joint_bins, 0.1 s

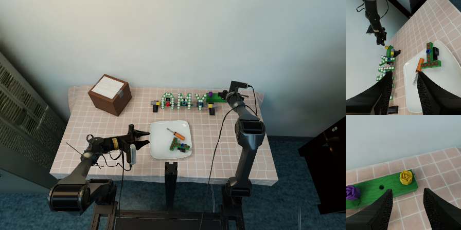R joints -1 118 -83 -39 17 46, 548 -348 112, 69 -19 -70, -26 -97 1, 43. L joints 3 63 -22 92 -64 -4, 205 109 208, 38 -87 -32, -64 0 -77, 34. Camera -190 -1 1019, 54 -1 -84, 1 -100 2

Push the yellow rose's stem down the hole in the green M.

127 128 128 128 128 128 112 128 128 128 128 128 128 89
